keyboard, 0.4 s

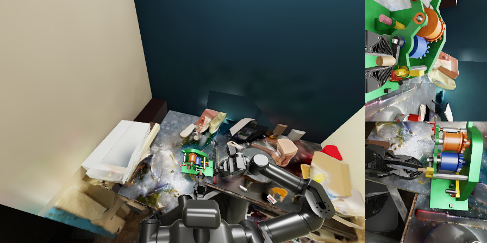R 225 925 421, -31 94 16, 95 32 -7, 30. L 135 1073 487, 15 26 95, 99 0 -16, 16. Camera 1192, 0 71 70, 100 0 0

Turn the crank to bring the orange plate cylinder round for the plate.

L> d1 r4 x16
